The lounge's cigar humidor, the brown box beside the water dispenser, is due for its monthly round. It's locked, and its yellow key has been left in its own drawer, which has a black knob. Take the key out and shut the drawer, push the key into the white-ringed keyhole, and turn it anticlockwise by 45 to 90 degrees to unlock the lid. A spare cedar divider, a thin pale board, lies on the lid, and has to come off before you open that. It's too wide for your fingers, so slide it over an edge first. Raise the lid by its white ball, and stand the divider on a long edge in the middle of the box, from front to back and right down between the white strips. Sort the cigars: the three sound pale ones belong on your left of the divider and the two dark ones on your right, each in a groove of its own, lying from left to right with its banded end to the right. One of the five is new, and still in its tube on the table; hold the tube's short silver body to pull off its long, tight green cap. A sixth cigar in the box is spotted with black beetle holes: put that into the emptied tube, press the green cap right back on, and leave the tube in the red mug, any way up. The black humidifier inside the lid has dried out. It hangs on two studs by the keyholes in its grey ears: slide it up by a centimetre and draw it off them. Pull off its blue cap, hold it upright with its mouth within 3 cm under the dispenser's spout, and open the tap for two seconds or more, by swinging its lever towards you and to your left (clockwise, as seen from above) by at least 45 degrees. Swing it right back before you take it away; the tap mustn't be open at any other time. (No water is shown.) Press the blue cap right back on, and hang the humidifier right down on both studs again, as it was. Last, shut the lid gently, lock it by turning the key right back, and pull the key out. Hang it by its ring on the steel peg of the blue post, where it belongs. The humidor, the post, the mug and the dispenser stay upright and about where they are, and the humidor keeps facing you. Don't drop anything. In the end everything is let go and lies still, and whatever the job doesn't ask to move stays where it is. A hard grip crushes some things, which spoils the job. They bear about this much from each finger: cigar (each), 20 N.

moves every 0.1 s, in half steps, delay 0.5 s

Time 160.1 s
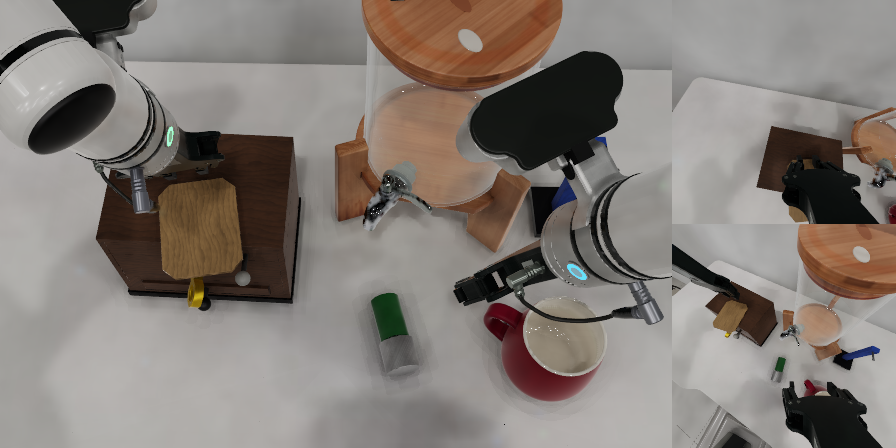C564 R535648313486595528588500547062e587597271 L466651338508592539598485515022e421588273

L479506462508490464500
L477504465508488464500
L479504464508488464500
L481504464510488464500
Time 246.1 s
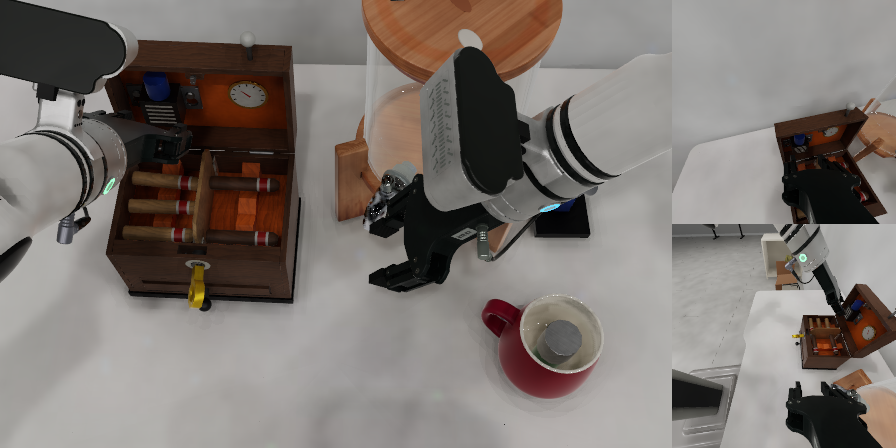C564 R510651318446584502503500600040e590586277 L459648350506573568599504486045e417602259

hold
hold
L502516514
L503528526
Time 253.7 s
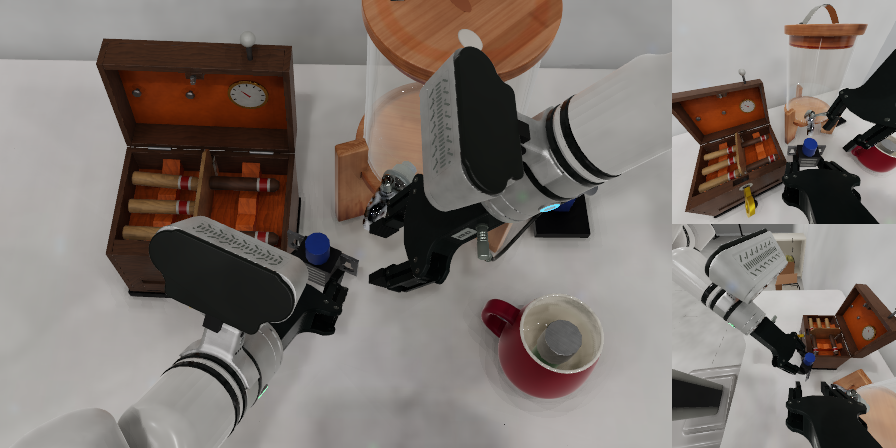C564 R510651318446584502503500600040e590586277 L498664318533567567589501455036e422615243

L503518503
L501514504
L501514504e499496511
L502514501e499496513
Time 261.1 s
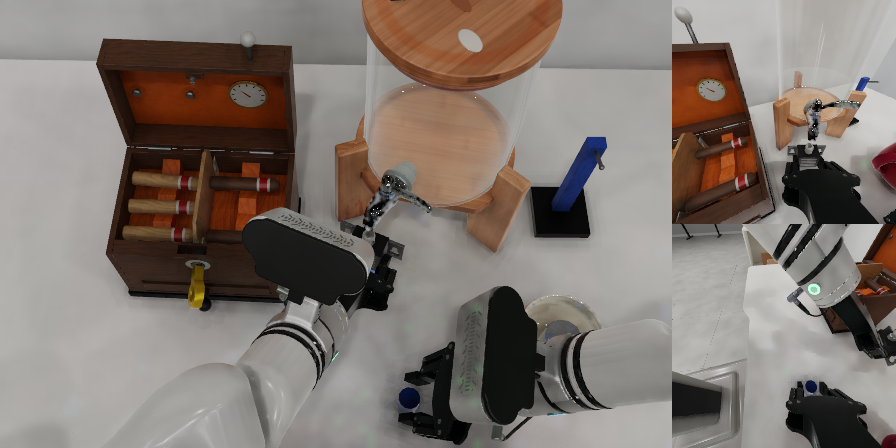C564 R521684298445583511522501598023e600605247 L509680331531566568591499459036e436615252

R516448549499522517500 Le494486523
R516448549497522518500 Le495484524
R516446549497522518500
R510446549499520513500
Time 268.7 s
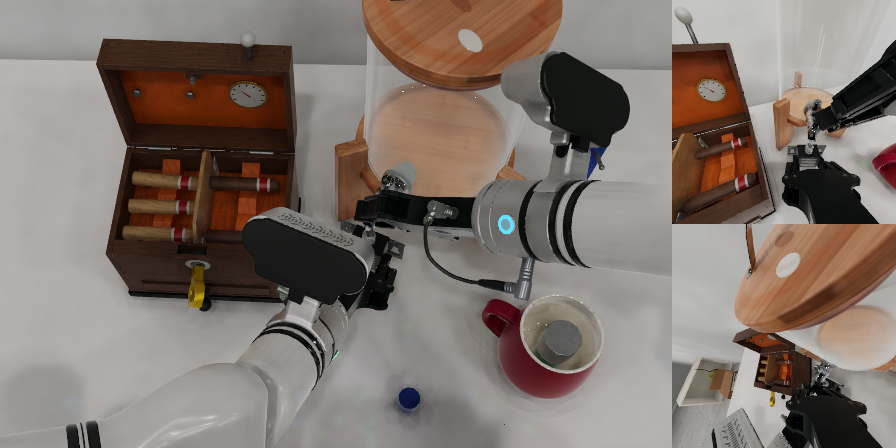C564 R509654330440570538579560513017e588610254 L509680331531566569591500459036e434608261

R519500507522474483500
R519500509524474483500
R519502507525474485500
R521504508523474485500
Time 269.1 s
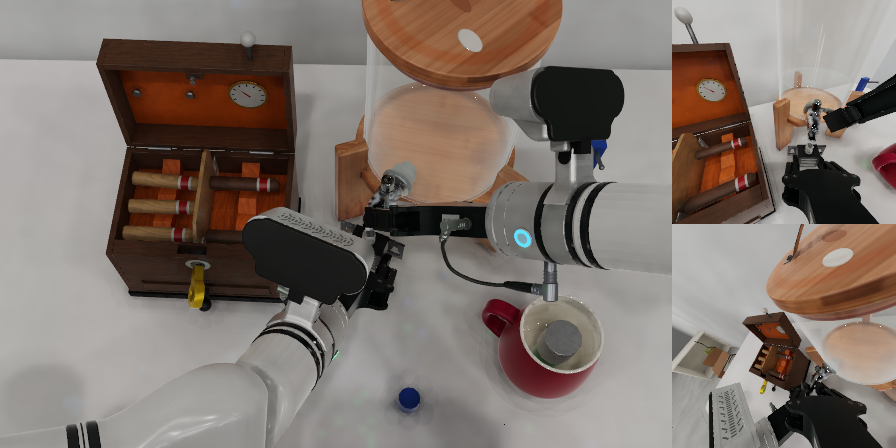C564 R511654329439570538579547539018e592607254 L509680331531566569591500459036e434608261

R524506510520476484500
R520504511518478484500
R516502512519478486500
R517502514512486490500
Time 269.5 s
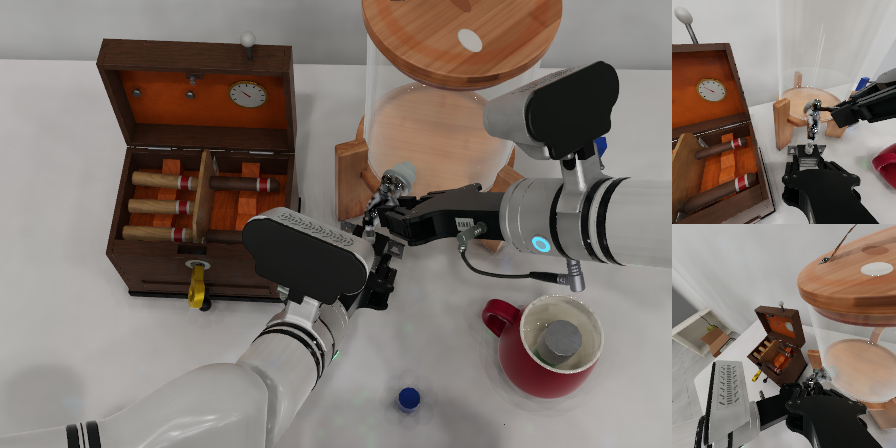C564 R514653331439569539573529562016e596604255 L509680331531566569591500459036e434608261

R519502515505496494500
R512498505e499502498
R507494494
R511486487
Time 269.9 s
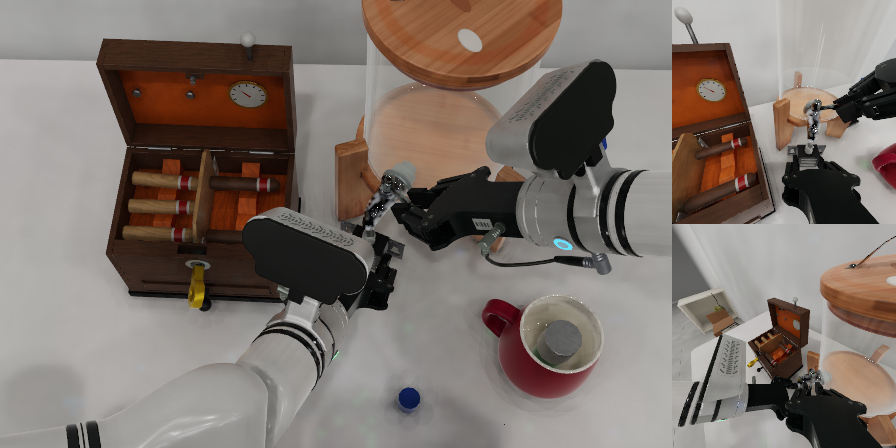C564 R517653332439569539563512577016e598602256 L509680331531566569591500459036e434608261

R520482484
R526504468498492494520
R524528445499484490520
R517528458498490492513
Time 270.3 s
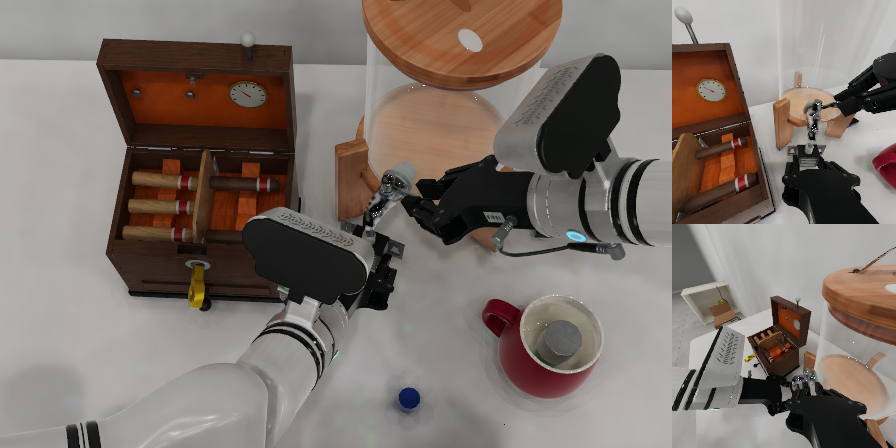C564 R519653333440570539561509578016e599601256 L509680331531566569591500459036e434608261

R510534462498488492500
R508544456499482490500
R509556445497482488500
R507558446497482488500
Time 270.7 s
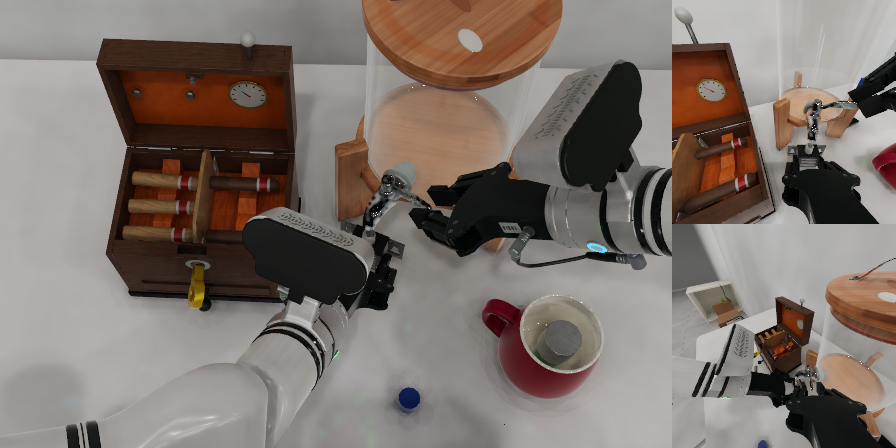C564 R522653326440572535556507582034e602600253 L509680331531566569591500459036e434608261

R505558444497480488500
R505556444497480488500
R507554446499482488500
R507550450499484488500
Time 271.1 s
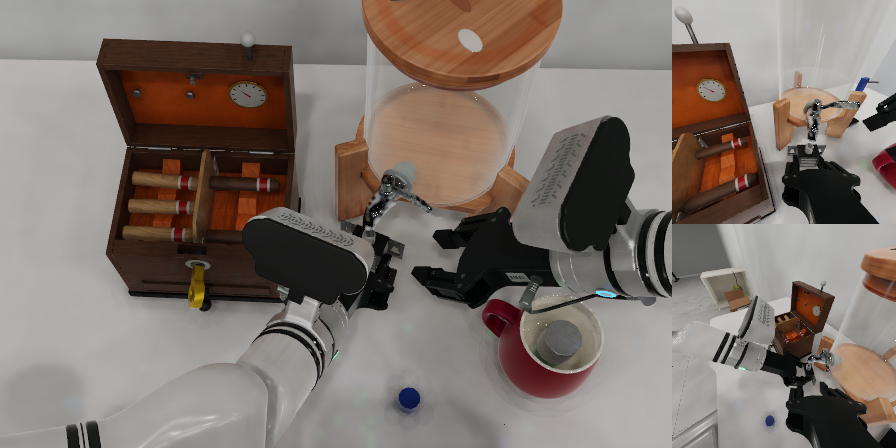C564 R523660318440575529547504588035e603601250 L509680331531566569591500459036e434608261

R504544457497486490500
R503534466498488494500
R507522479499492496500
R506518484499494496500
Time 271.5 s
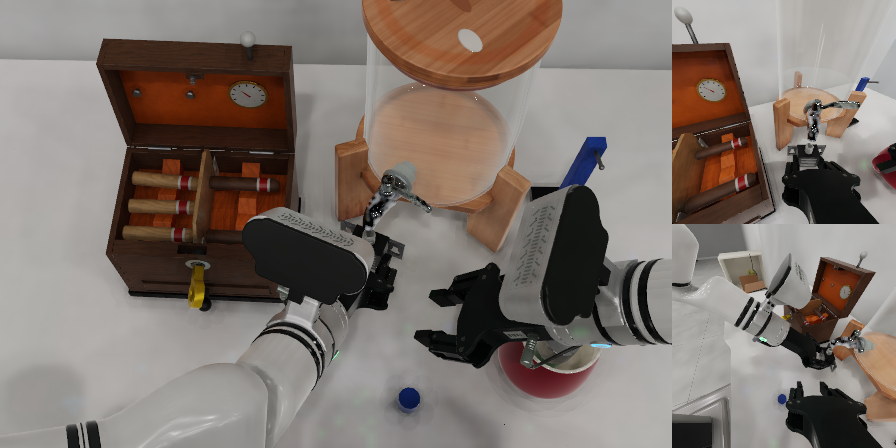C564 R523670307443579520534501594035e603602248 L509680331531566569591500459036e434608261

R504518484499494496500
R503520482498494494500
R504518486499496496500
R505516488499496496500e494510493
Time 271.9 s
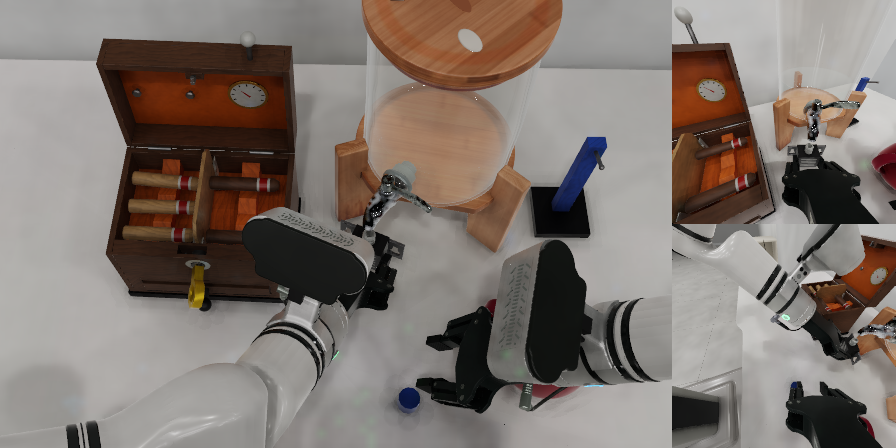C564 R523677300445582514526501597035e603603247 L509680331531566569591500459036e434608261

R505514488499496496500
R503514489
R505514488499496496500
R504510491
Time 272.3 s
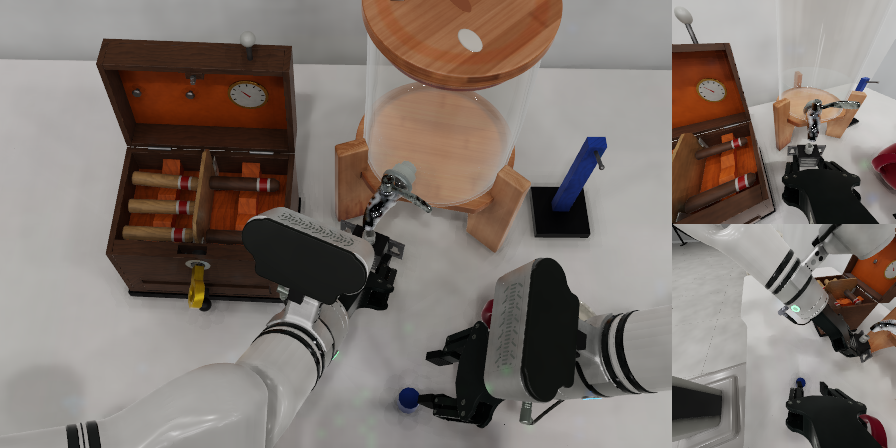C564 R523679298446583512522500597035e602604246 L509680331531566569591500459036e434608261

R505506496
R504504499
R504504499
R504504499
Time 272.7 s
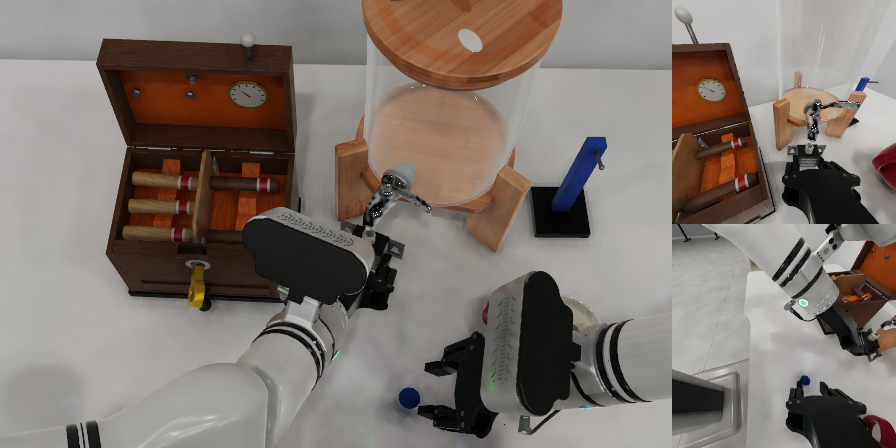C564 R524682295447584510520501598035e601605245 L509680331531566569591500459036e434608261

R504504499
hold
hold
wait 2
R485522506 L492500479
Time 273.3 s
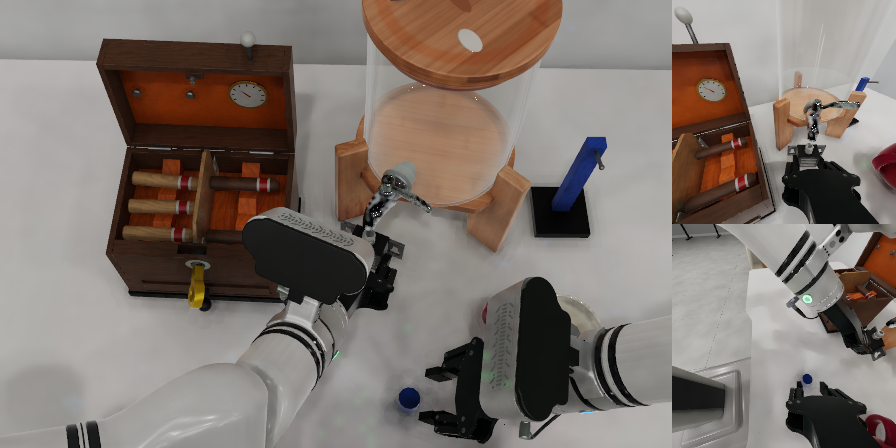C564 R524682295447584510519501598035e600605246 L509680331531566569591500459036e434609261

R472546510 L483498461
R465548508 L474494451500504500490
R470538504 L466488456501506502490
R482520503502502501472 L464484460501508502490
R492506502502502501472 L467480464500510500490
R499500498500500500482 L477490479e467498478
R500500500500500500488 L488498495e489506482
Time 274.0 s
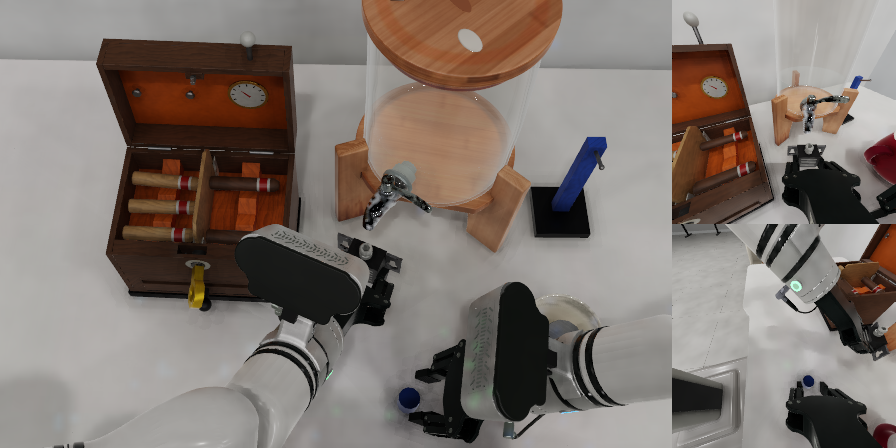C564 R520689296448585510519501598035e597607247 L507678325533565568590499457036e429609259

R500500500500500500488
R500500500500500500488 L504500499
hold
hold
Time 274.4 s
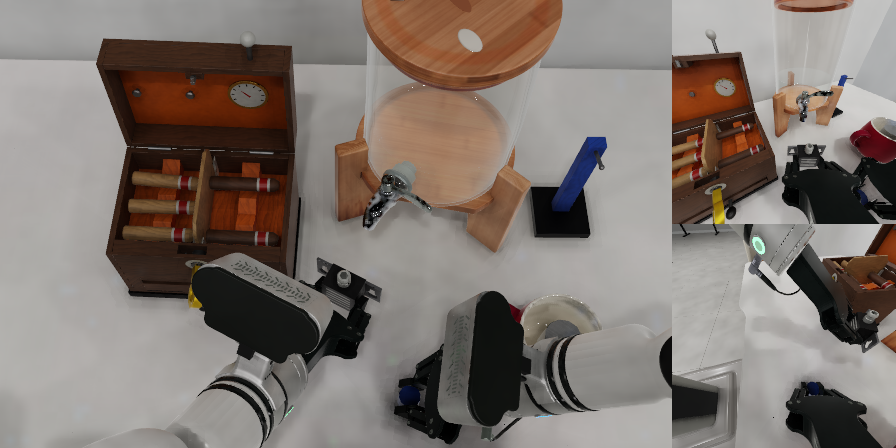C564 R518692297448584511519500598020e595609247 L501675318536565566588500452036e421608256

R499470502
R497440505
R498448509501498502490
R501452516501496502490
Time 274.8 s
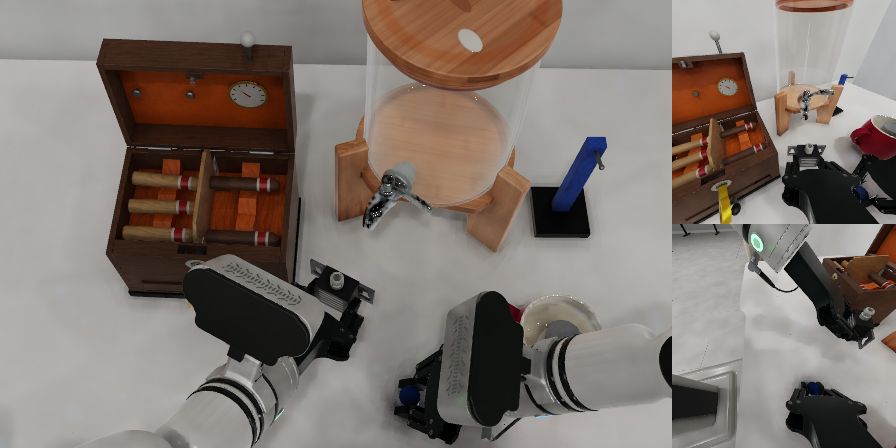C564 R518692297448584511519500598020e595609247 L501675318536565566588500452036e420608254

R498442521499496504490
R492428531502496506490 Le502508487
R489432532501496504490 Le502510487
R483434534501494502490
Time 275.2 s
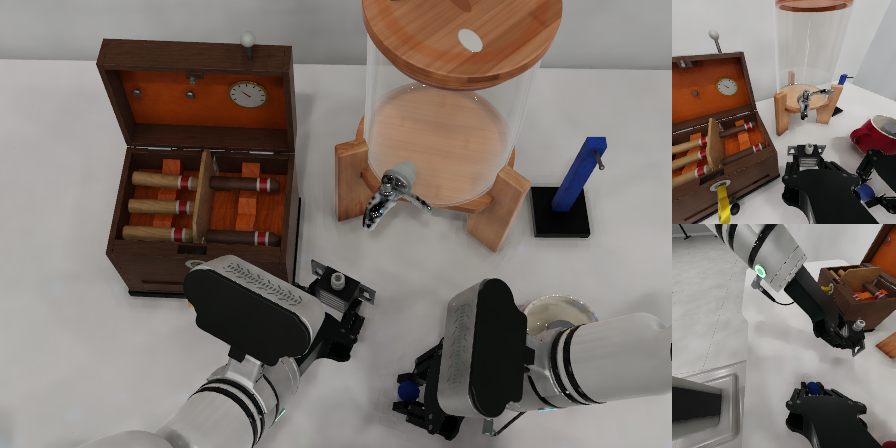C564 R517684297447584510519500598020e597607249 L501675318536565566588500452036e420608254

R481436535501494502490
R472448541502492499490e472480554
R459460547501490498490e456480563
R451466545501488498490
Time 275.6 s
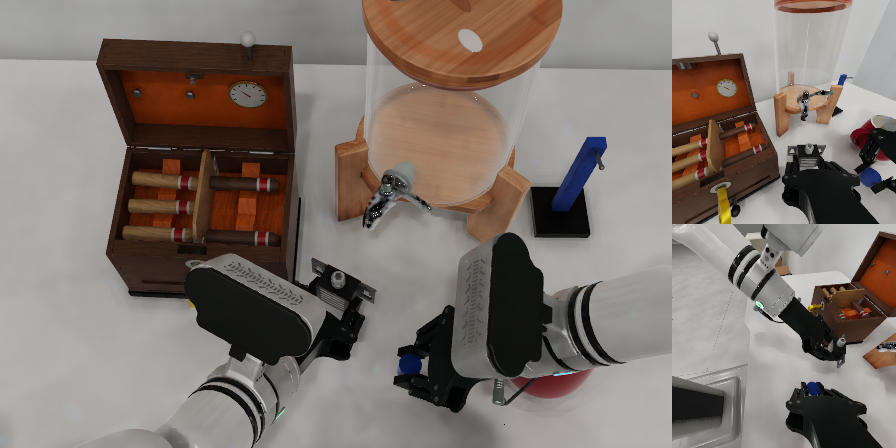C564 R516672302444583508517502599020e598603255 L501675318536565566588500452036e420609253

R468476528502492499490
R473484522502494499490
R471492523499494498490
R467488524499492498490 Le503508489
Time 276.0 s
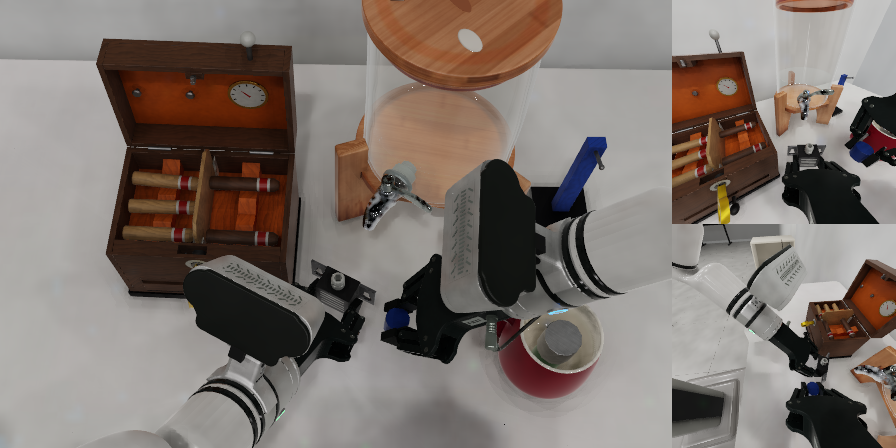C564 R511662309445583505512501599020e594598265 L501675318536565566588500452036e420609253

R472488518501494498490 Le503508489
R477490515502496499490
R486502508
R493510506
